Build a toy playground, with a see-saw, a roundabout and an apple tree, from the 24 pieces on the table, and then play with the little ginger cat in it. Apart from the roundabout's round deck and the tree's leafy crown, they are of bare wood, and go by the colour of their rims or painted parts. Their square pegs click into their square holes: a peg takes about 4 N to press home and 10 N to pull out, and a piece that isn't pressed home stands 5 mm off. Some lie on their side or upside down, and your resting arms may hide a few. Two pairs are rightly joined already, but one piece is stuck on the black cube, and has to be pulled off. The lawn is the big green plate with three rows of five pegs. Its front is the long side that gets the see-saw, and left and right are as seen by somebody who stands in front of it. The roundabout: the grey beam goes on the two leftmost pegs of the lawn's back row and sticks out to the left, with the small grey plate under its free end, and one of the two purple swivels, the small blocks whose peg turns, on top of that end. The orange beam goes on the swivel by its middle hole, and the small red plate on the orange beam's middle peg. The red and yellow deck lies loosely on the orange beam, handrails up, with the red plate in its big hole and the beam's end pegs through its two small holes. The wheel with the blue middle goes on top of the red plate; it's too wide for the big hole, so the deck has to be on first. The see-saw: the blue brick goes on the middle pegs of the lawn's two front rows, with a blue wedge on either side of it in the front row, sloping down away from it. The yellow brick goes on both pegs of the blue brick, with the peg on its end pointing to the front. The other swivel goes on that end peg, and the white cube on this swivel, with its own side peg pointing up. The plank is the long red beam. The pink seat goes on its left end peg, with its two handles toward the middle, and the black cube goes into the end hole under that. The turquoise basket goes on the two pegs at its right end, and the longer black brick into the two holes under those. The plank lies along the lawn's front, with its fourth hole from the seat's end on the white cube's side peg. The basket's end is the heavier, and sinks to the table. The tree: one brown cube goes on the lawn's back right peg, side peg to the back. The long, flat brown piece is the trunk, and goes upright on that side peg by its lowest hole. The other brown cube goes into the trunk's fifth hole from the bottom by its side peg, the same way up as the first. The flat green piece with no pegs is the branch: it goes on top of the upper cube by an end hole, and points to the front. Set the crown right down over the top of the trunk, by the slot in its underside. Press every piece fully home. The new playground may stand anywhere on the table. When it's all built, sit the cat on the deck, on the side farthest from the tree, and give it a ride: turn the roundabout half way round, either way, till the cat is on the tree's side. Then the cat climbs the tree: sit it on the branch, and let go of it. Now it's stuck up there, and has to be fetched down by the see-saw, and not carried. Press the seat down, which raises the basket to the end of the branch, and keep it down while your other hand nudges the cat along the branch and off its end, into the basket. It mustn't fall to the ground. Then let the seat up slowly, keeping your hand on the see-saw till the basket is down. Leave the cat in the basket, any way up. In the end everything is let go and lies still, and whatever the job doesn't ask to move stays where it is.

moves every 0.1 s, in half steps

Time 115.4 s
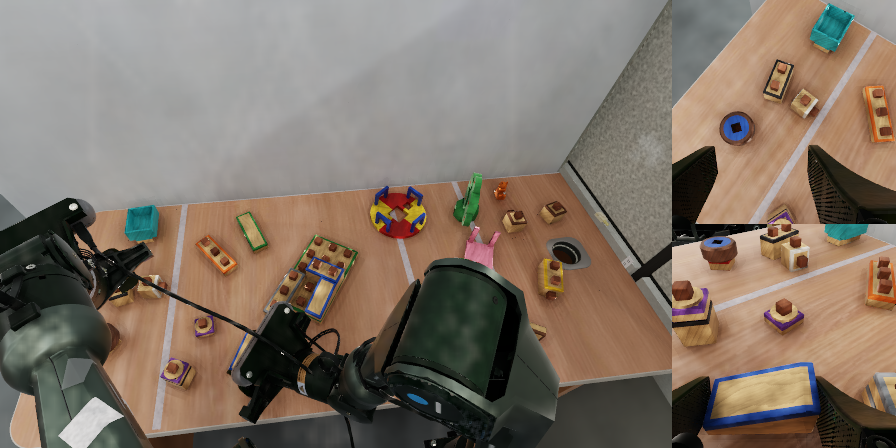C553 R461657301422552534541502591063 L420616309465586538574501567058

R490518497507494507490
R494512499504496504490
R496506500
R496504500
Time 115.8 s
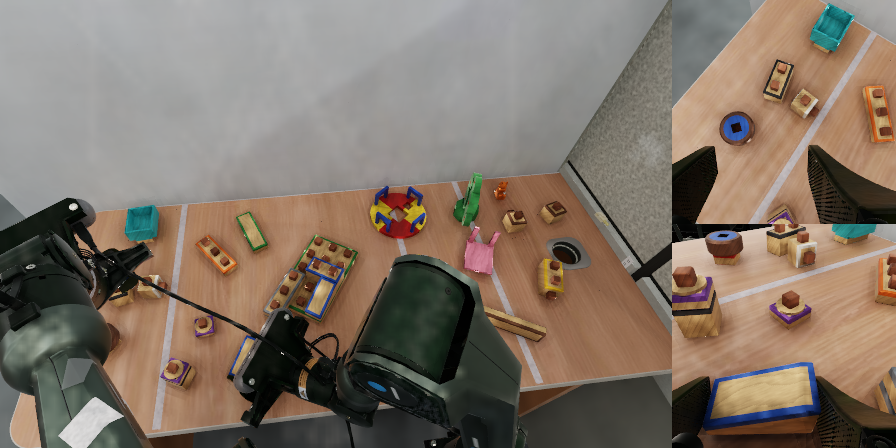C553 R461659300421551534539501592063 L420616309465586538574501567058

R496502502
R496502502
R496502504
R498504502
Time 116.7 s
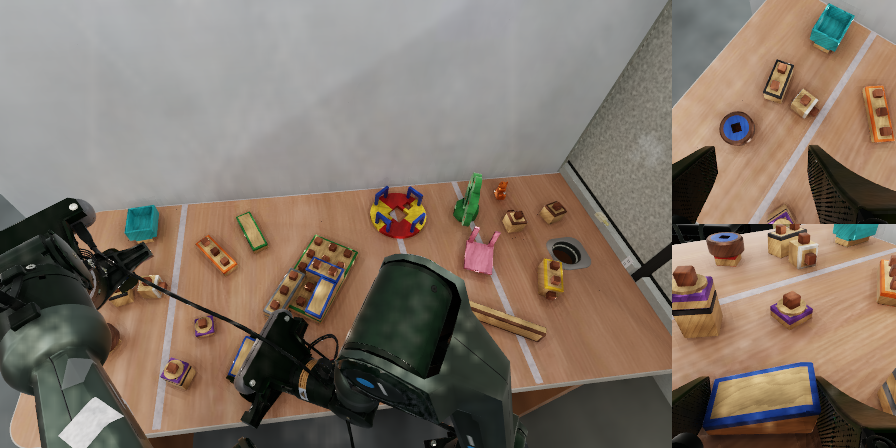C553 R460660300420549534539501592063 L420616309465586538574501567058

R500504502
hold
hold
hold
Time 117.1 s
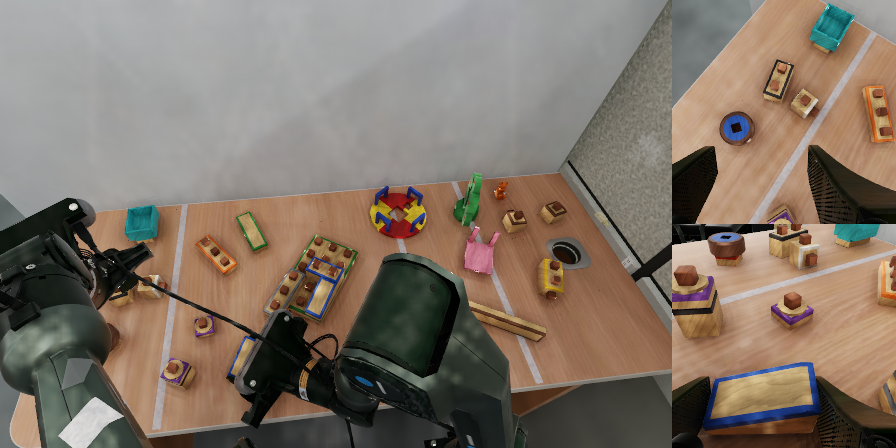C553 R460660300420549533539500592063 L420616309465586538574501567058

R500502500500502498519 L491500491500494500500
R500502502500502500519 L482500482500490500500
R506488497500500500516 L464500464500480500500
R511466495 L453500449498472500500
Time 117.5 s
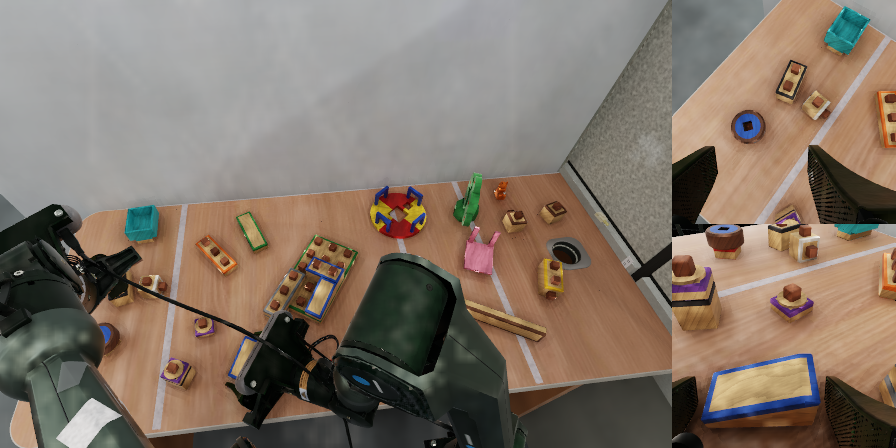C553 R461661300420551533539500592081 L416616305463586535569501572058

R515436490504496498500 L452500444498470500500
R517416488505492492500 L456502445498472500500
R504414500517478470473 L467504452498478500500
R489422513530468449473 L474504461498482500500
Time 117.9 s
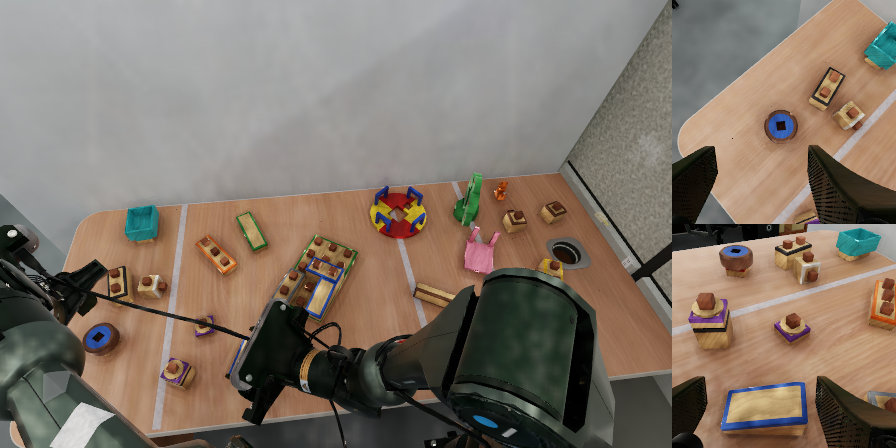C553 R462649300423556531533493594062 L409616297458586530558500582058

R483448526539460436485 L485504474498488500500
R491472529542458432500 L490504481498492500500
R499492526538452432500 L493504487
R503500525533448433500 L497504492
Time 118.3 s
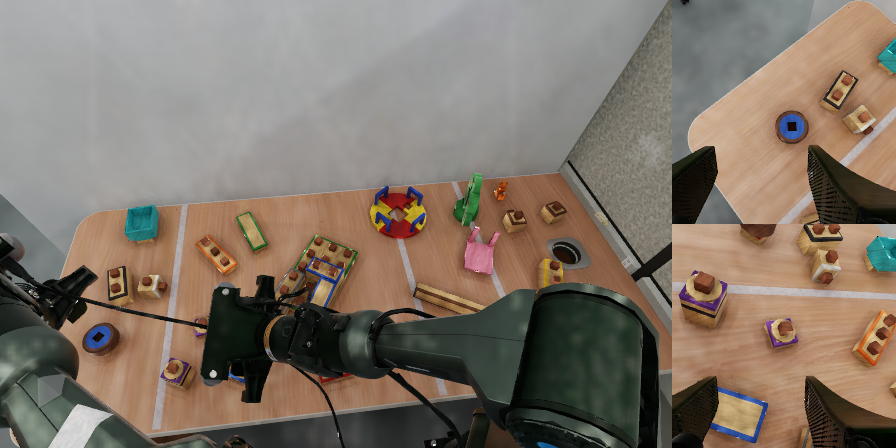C553 R460645305441576528501466594054 L408616295457586528554500584058

R503508512525442434500 L499504494
R505512507517440435500 L498504496
R508510501513436439500 L498504496
R510510497508434441500 L498504496
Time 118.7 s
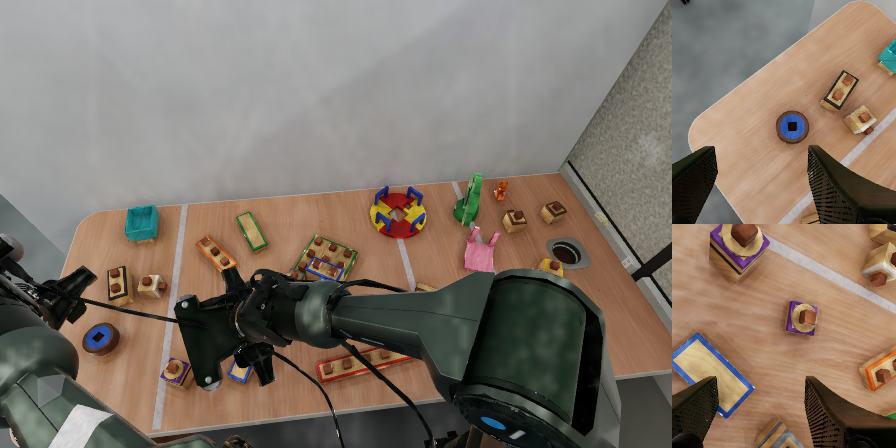C553 R460648307464591520456464582054 L408616295456586528554500584058

R513506491502430444500 L500504496
R514504485496428447500 L500504496
R514500479491432455500 L500504498
R514498479488436460500 L500504498
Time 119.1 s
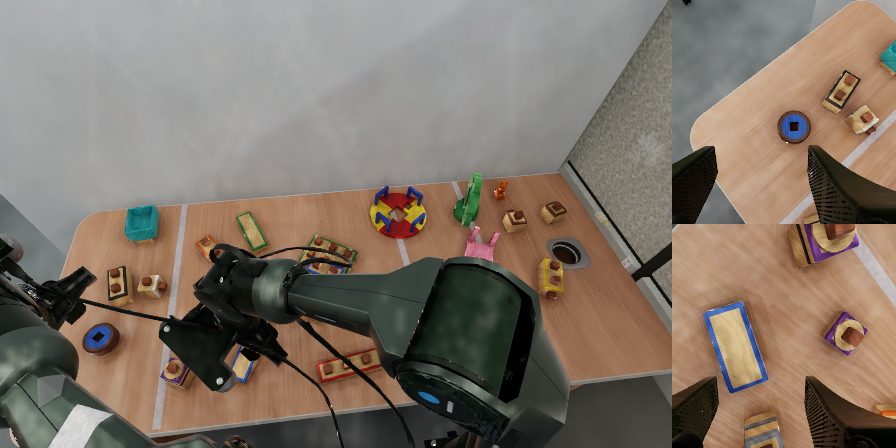C553 R462650305487599509420484558054 L407616294456586528554501584058

R512498479487446470500 L502504498
R510498481486454476500
R506508485489470487500
R503518488493482491500
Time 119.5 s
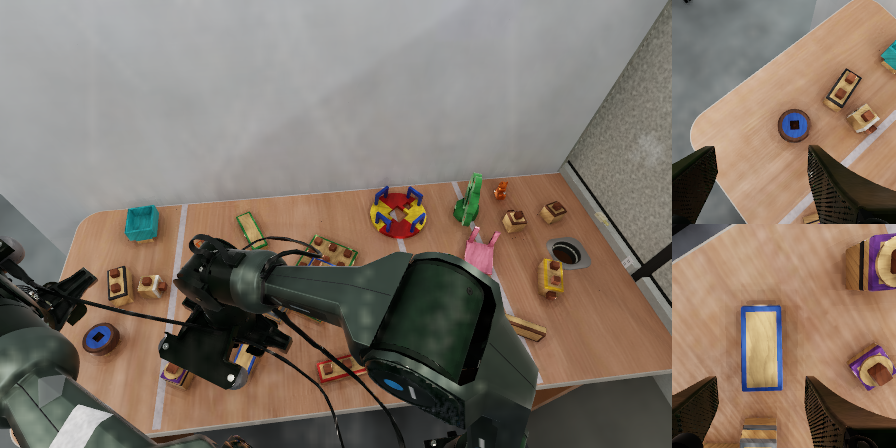C553 R464651304499600501408499538054 L408616294456586527554501584058

R499518494496492498500
R496512496
R496502496
R496498496
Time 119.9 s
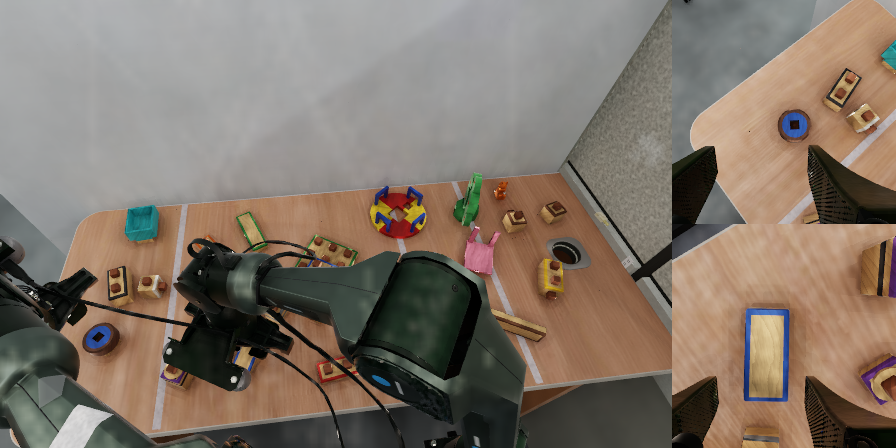C553 R464654303501600500407501536054 L408616294457586527554501584058

R496498496
R496498496
R496496496
R498496496
R498496496
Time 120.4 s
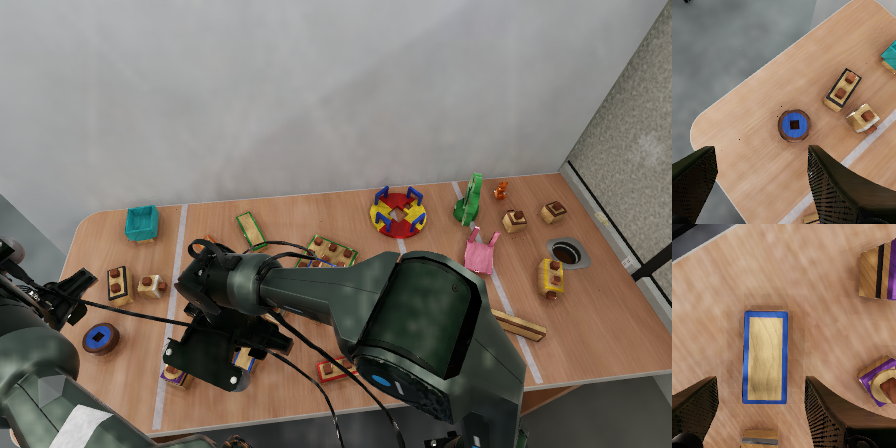C553 R464654303501600499407501536054 L408616294457586527554501584058

R498496498
R498494500
R498496500
hold
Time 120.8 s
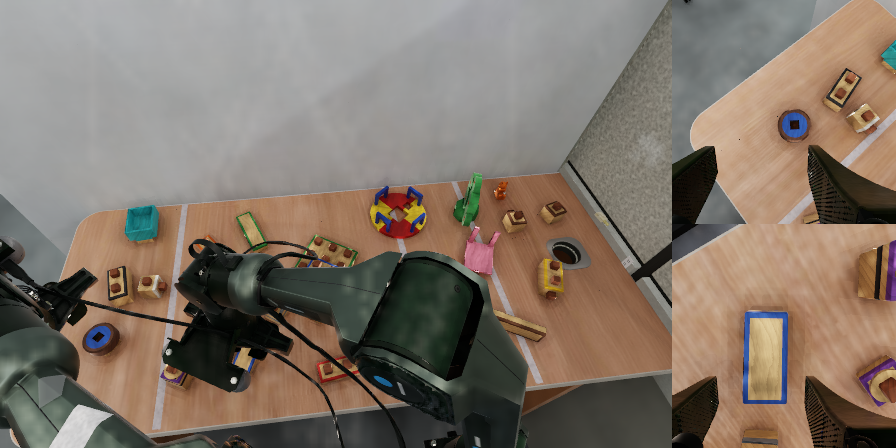C553 R464654303500600500407500536054 L408616294457586527554501584058

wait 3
R500508502
R500518504500502500500
R500532504
R500544502
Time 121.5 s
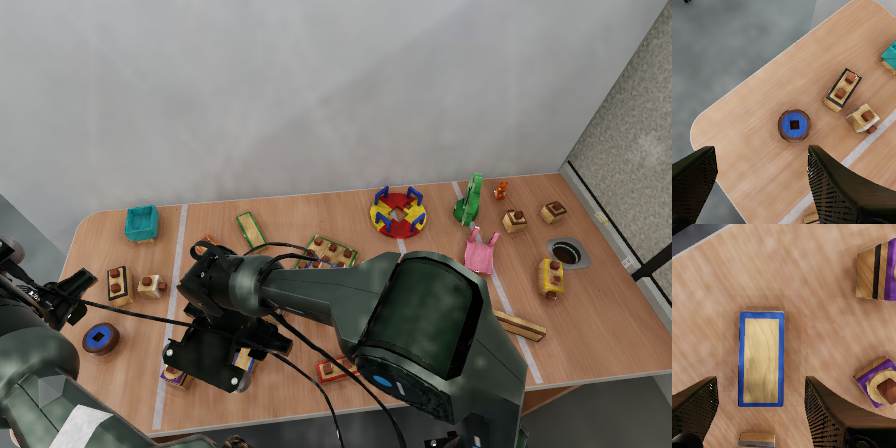C553 R463654303499600500407499536054 L408616294457586527554501584058

R502548502
R502546500
R502534500
R502526500
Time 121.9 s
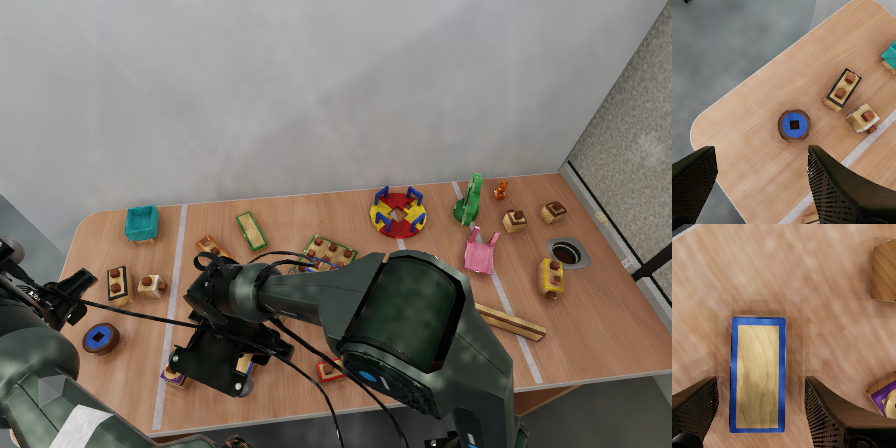C553 R463661303499600500407499536054 L408616294457586527554501584058

R502518500500502498460
R504514500500502498460
R504512500498502498461
R504512500498502498470
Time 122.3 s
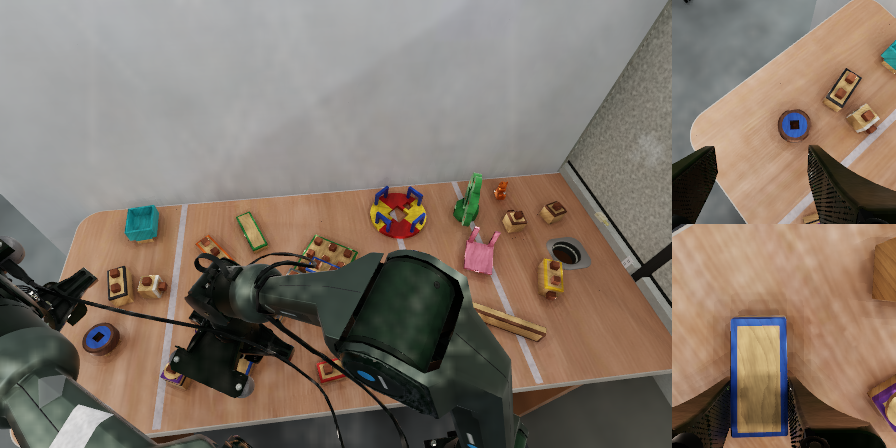C553 R463661303498600500407498536031 L408616294457586527554501584058

R504512500498502496470
R504512500498502496470
R504510500
R504510500
R504510500
R502508500
R502508500
R504508500
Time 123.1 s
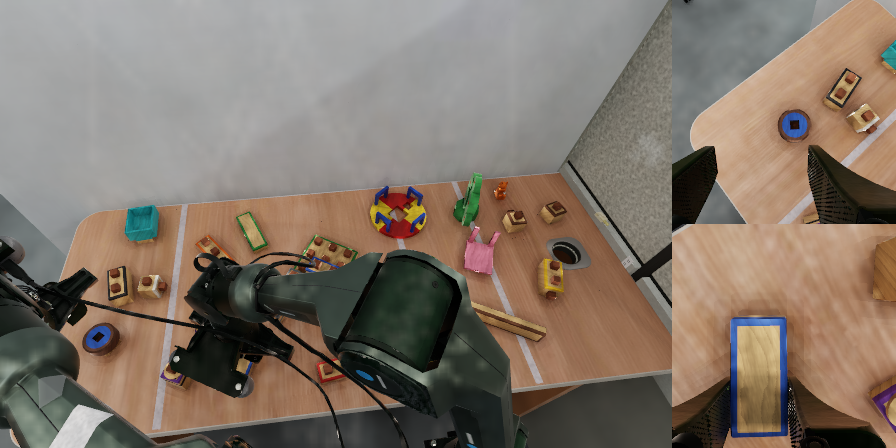C553 R463661303499600500407499536031 L408616294457586527554501584058

R504508500
R504508500
R502508500
R504508500
R502508500
R502492500
R502476500
R501446506502510502490
R502416514503520508490
R507388531506546517490
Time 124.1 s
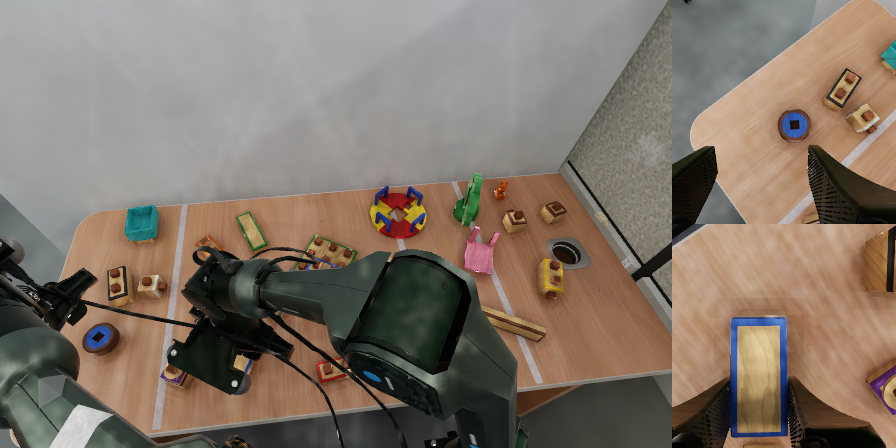C553 R464656304499600500410499543031 L408616294457586527554501584058

R513372546508568523490
R521390551504582523490
R527410551502588520490
R531432550498590518490
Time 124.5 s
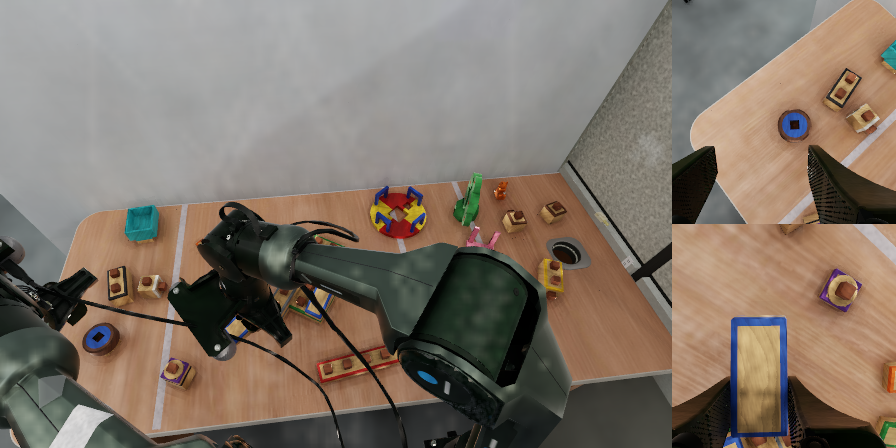C553 R468643312490599505437490577031 L408616294457586527554501584058

R531444550496590516490
R531450550496590516490
R533454548496590516490
R533456548496592516490
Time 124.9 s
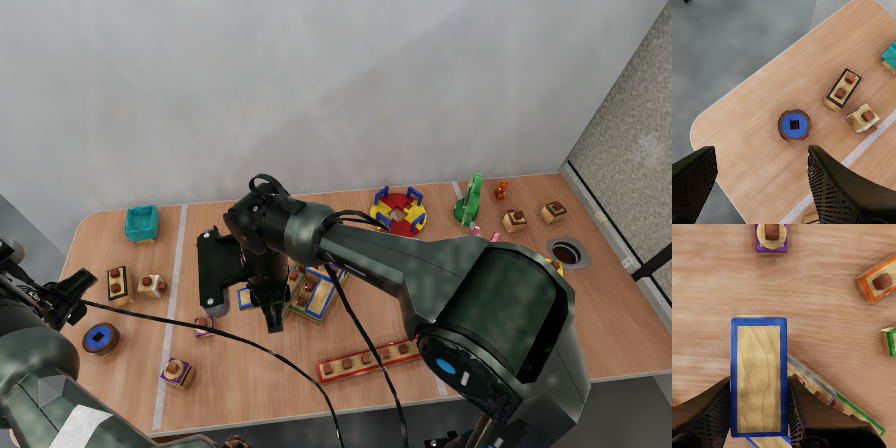C553 R473639320488599507484491598031 L408616294457586527554501584058

R535458548496592516490
R535462548494592515490
R537464548496590516490
R539464547496590516490
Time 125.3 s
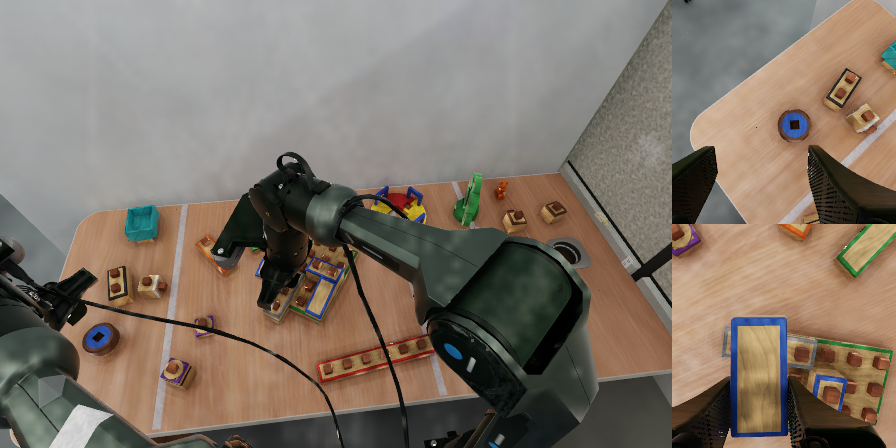C553 R480638327488599509535496594031 L408616294457586527554501584058

R540466543496590516490
R542468541496590516490
R544470541496590516490
R546472539496590516490
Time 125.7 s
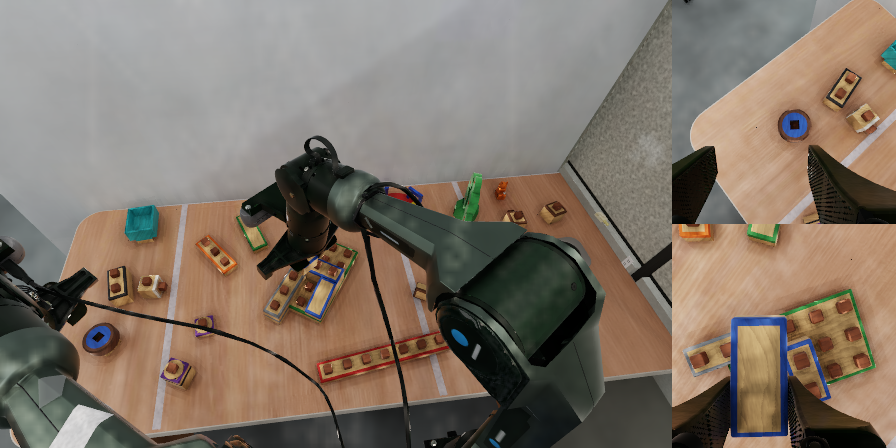C553 R487637333488599511577502564031 L408616294457586527554501584058

R546476539495592513490
R546482537495592511490
R546486537493590509490
R548502535489590507490
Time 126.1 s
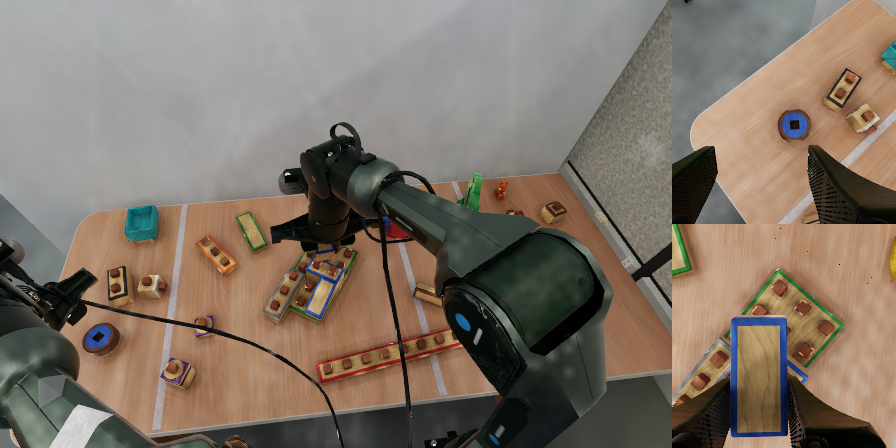C553 R494637339490599512598508518031 L408616294457586527554501584058

R550512536487590505490
R547530529484582498490
R542542523483572494490
R529546515485558492490
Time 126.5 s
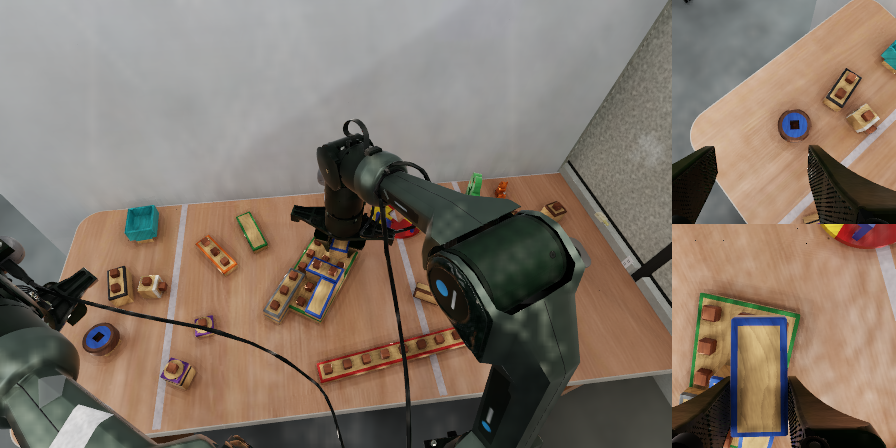C553 R501646343496600505596505472031 L408616294457586527554501584058

R523546509487548491490
R508534505493530493490
R496522504498516496490
R491508505
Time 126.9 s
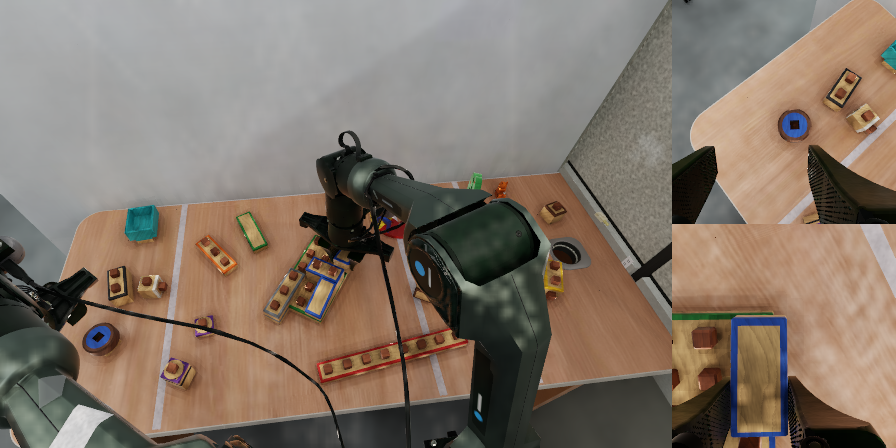C553 R503654342501600498589498455031 L408616294456586527554501584058

R489500505
R491492505506498501490
R496490504506496501490
R498490504
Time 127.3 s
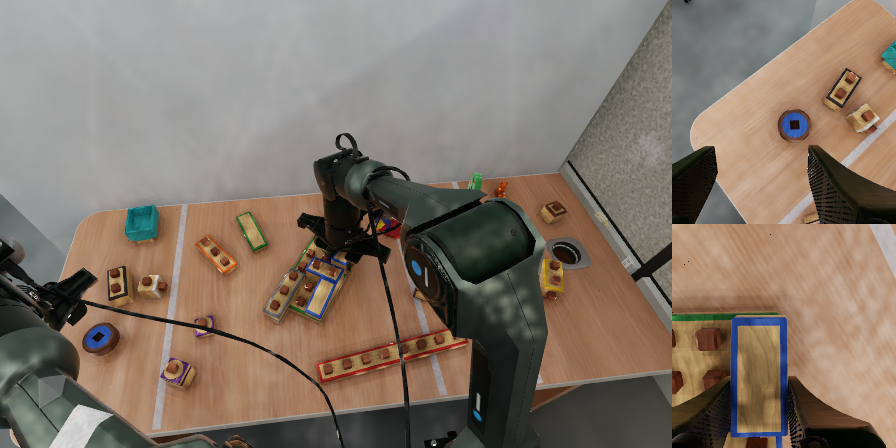C553 R502654343500600499589499454031 L408616294456586527554501584058

R500490504
R500490502
R500490502
R500490502
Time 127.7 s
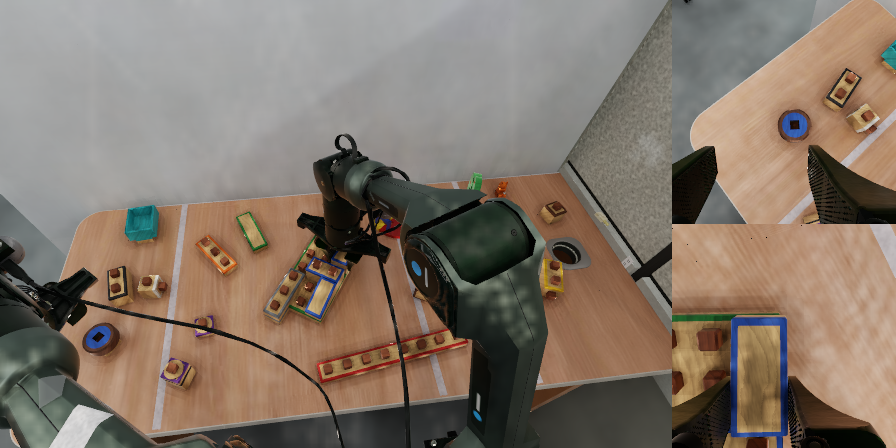C553 R502655343501600499589499455031 L408616294456586527554501584058

R500490502
R500492502
R500492502
R500496502
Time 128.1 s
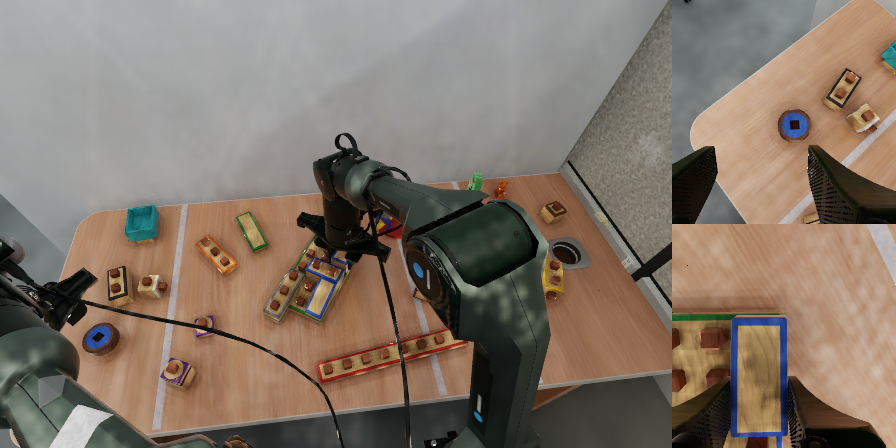C553 R502654343501600500589500455031 L408616294456586527554501584058

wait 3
R498500500
R496502500
R496504500
R496504500
R496504500
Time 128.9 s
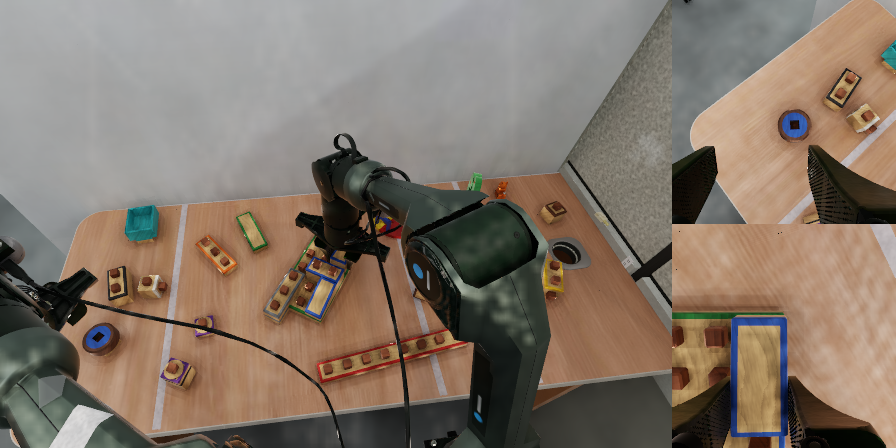C553 R501654343500600501590500456031 L408616294456586527554501584058

R498506498
R498506498
R500506498
R500504498
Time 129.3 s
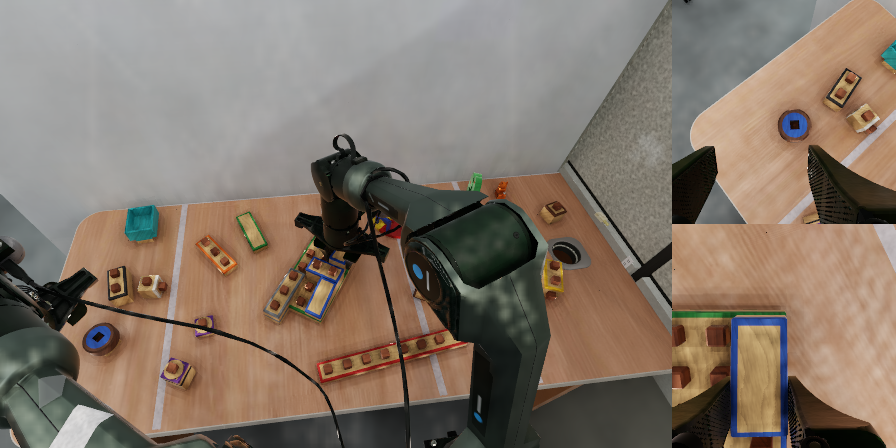C553 R501654343500600501590500456031 L408616294456586527554501584058

R500504498
R500504498
R500504498
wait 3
R500504500
R500506500
R500508500
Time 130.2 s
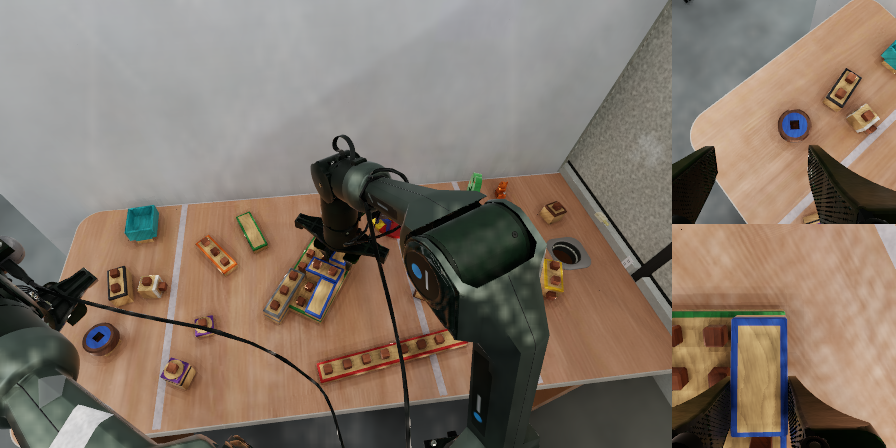C553 R501654343500600501590500456031 L408616294456586527554501584058

R500508500
R500506500
R500504500
R500504498498498500490
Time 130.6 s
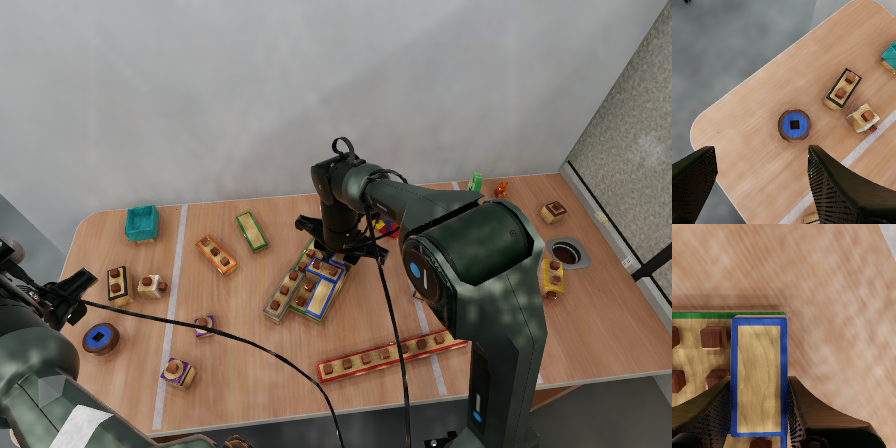C553 R501655343500600501590500456031 L408616294456586527554501584058

R500506498
R502508496496498498490
R503508494
R503506494
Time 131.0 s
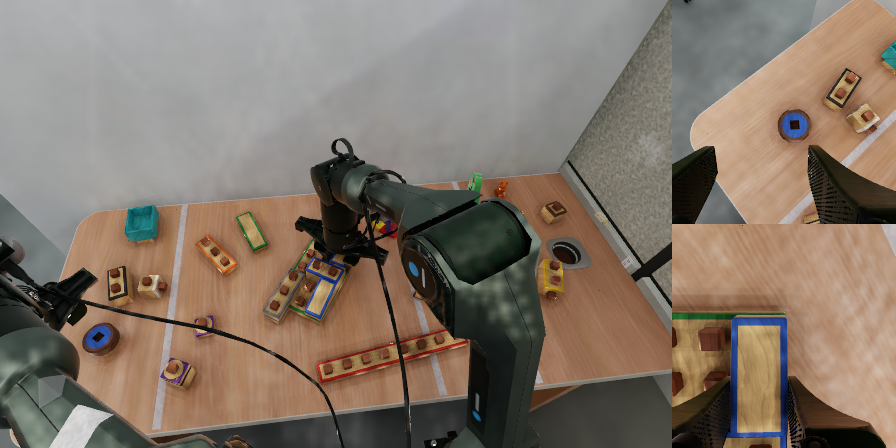C553 R501656343501600500590499456031 L408616294456586527554501584058

R502504496
R503504494
R503504494
R502506496
R502504496
R502504496
R500504496
R500504498
R500504498
R500504498
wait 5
R500510496
R503516494496502498490
R503522492
R503526490494502497490
R503530488494502497490
R505534487492502497490
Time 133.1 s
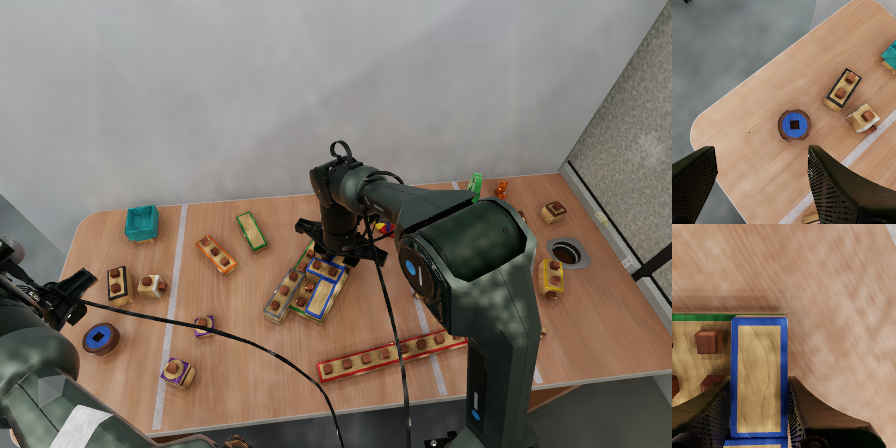C553 R501657343501600500590499456031 L408616294456586527554501584058

R505530487494502497490
R505528487494502497490
R503528490494502497490
R501528492494502497490
R500518496496500498490
R500512496498500498490
R500504498500500500490
R500496500
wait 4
R500498500502500500514 L510506505498500496500
R500498500502500500505 L521514508499498494500
R502498500502500500508 L543530513497494488500
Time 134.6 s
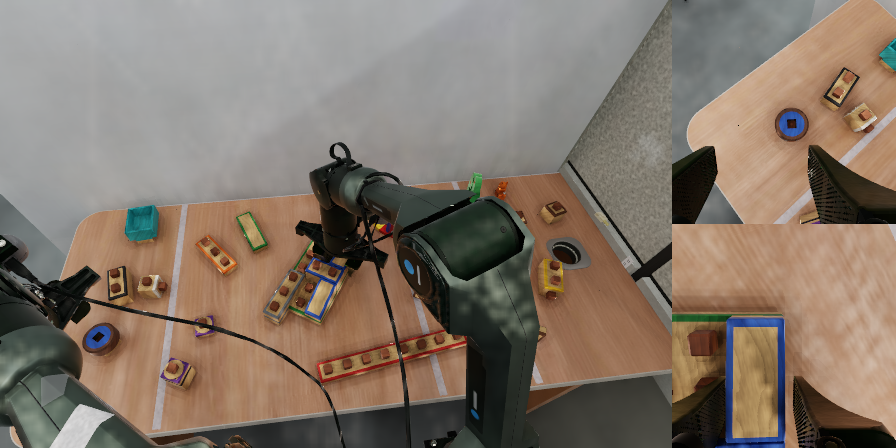C553 R502658342502600499590497456038 L409617295457586527553500585058

R502492502 L559542516496492483500
R504490502504502502505 L583558513494488481500
R504490500 L601568511492484481500
R504474502 L611574498490478485495
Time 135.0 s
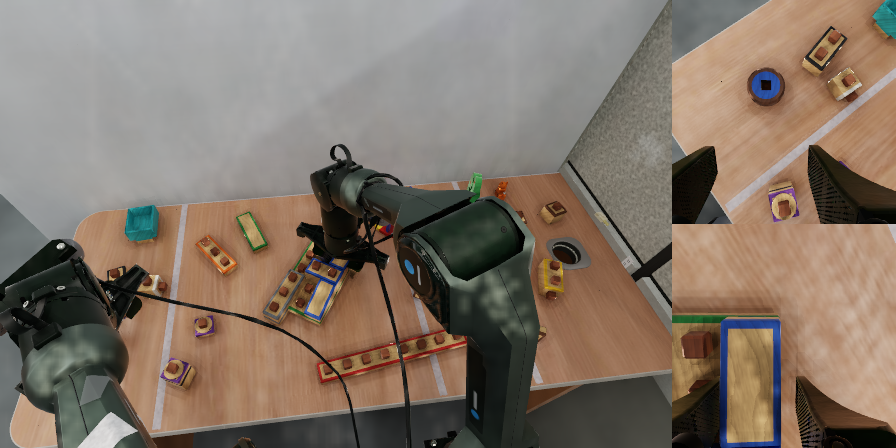C553 R502659342503600499590497456042 L423627298464591522548498587058

R502458502 L610574486489474491495
R506430503506500503500 L597568474492472501500
R507406507508498505500 L584562467497472510500
R544392519517494508500 L554556470502476516500
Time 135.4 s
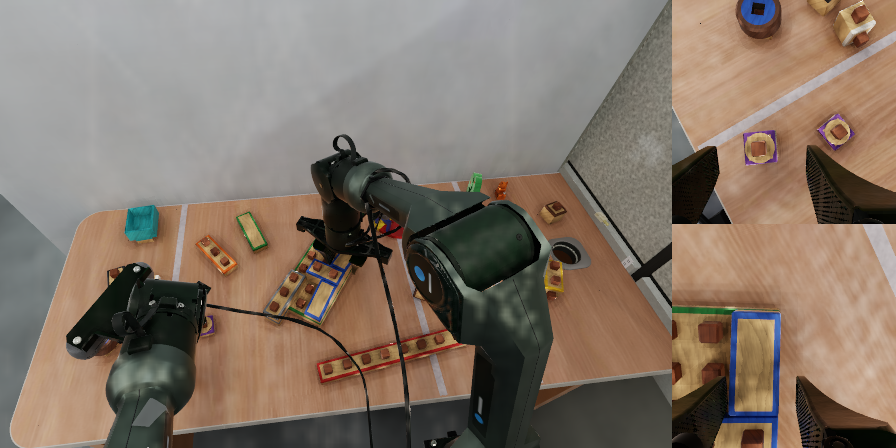C553 R503651341502600499591498458042 L440638295461591514537502593056

R583390531525492509500 L529552473508480519500
R617398531531492507508 L506542485506488515500
R632408522534490506508 L492534497505494509500
R636416511538488500508 L489522505
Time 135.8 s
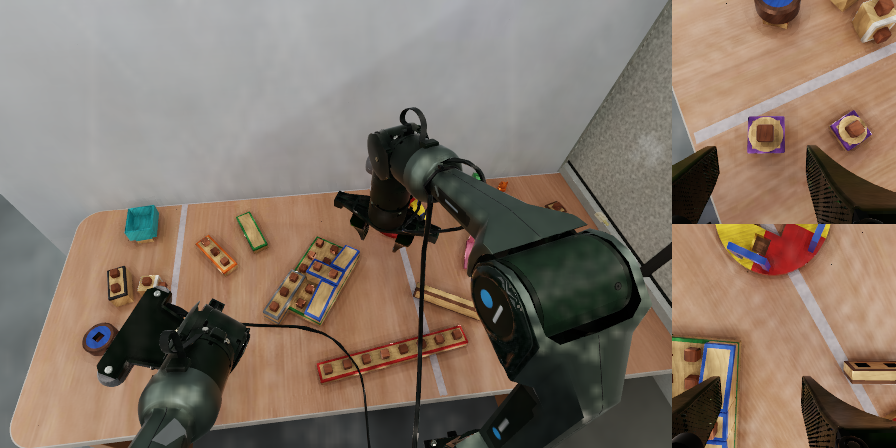C553 R518638344498599510592505461050 L442643292454587515530500595056

R636418507543488497505 L491516505
R635418495543488491507 L492512499
R634420484544488485505 L494508495
R623426475542488480500 L496506496
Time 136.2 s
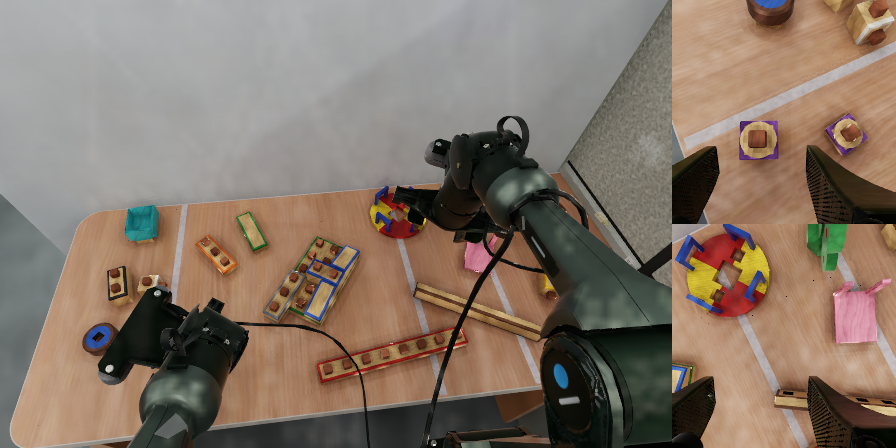C553 R543627341501595531595509469058 L441645294454587517531498595056

R612432470539490478500 L496506496
R592442472532492479500 L497506494
R575450474528494479500 L497504494
R557458480522496482500 L498504496
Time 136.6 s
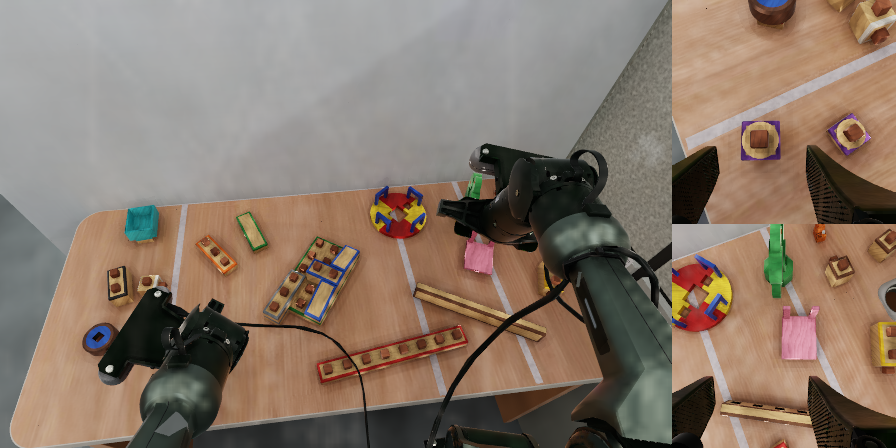C553 R557620336508590544597504474058 L441645293453587516531499595056

R544464485520498484500
R531468491517498488500
R523472494515500492500
R516476500513500495500
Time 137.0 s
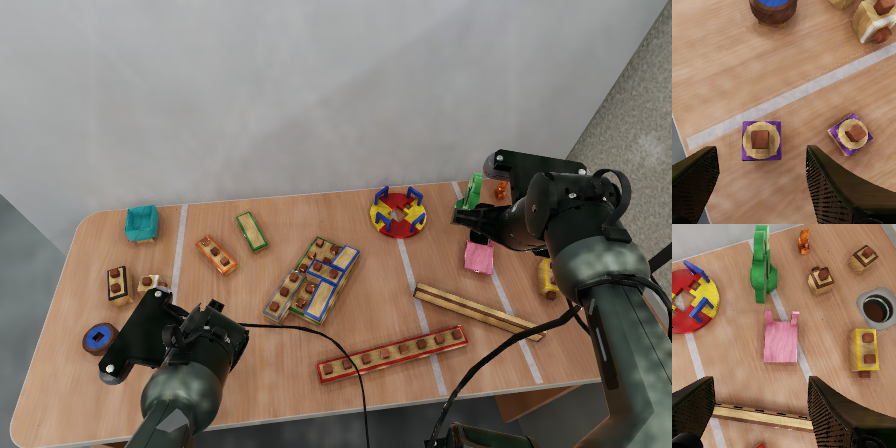C553 R561619333512587547597500476058 L441645293453587515531500595056

R512478503510500497500
R508478505510500497500
R505478507510502497500
R503478506510502499500
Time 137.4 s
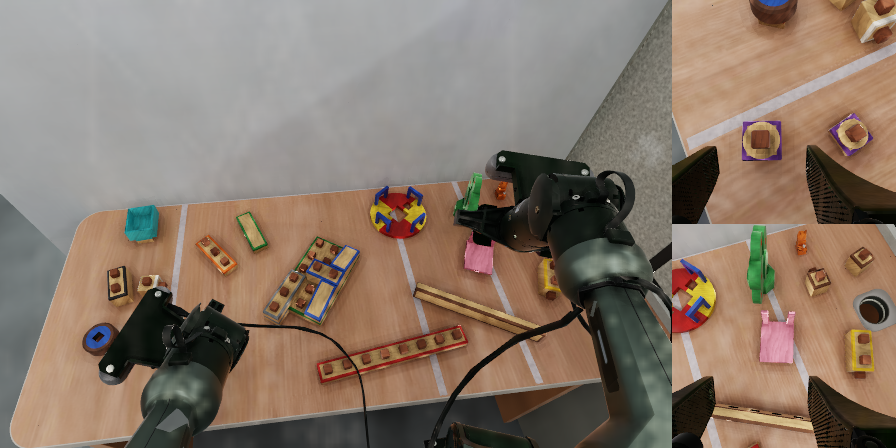C553 R562618333512587548597499477058 L441646293453587515531500595056

R503478506510502499500
R503482506508502499500
R504488504506502499500
R502492504
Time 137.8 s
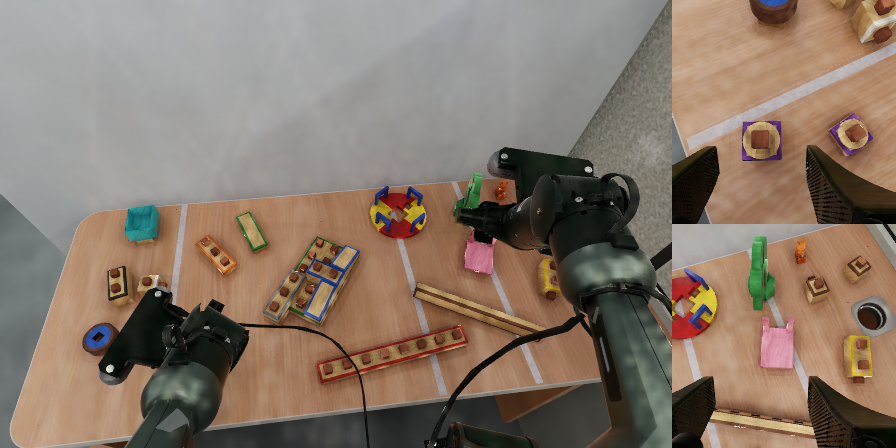C553 R562617334513585550597499476058 L441646293453587515531500595056

R502494502
R502496500
hold
hold
hold
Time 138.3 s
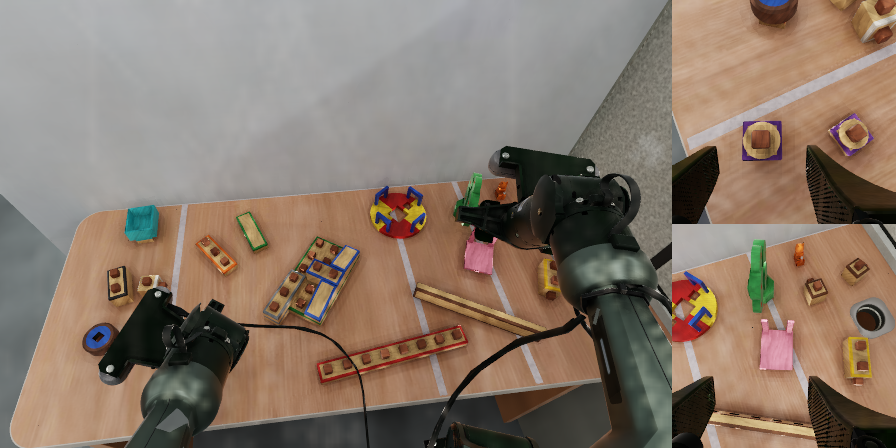C553 R562616334513585551597499476058 L441646293453587515531500595056

hold
L494508497
L490516497498498500500
L486526500
